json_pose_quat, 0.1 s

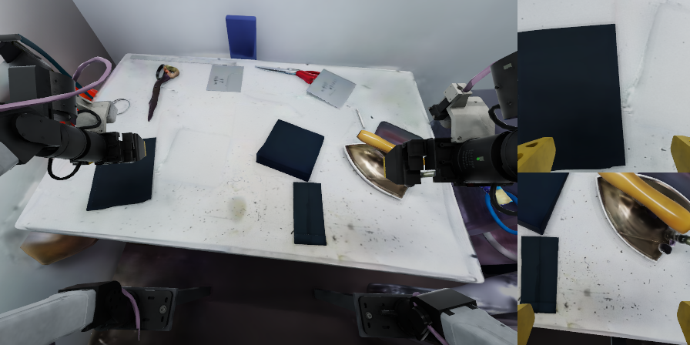R 243 -264 236, 40 2 -91, 5 -100 0, 94. L 324 350 139, 45 7 -89, 13 -99 -2, 76. Camera 63 12 552, 46 2 -89, 2 -100 -1
{"right": {"position": [0.243, -0.264, 0.236], "rotation": [0.004, -0.978, -0.022, -0.206], "gripper": 0.094}, "left": {"position": [0.324, 0.350, 0.139], "rotation": [0.023, -0.970, -0.064, -0.234], "gripper": 0.076}}

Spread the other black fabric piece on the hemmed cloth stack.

{"right": {"position": [0.239, -0.234, 0.215], "rotation": [-0.002, -0.976, 0.008, -0.220]}, "left": {"position": [0.307, 0.352, 0.183], "rotation": [0.012, -0.971, -0.039, -0.235], "gripper": 0.085}}
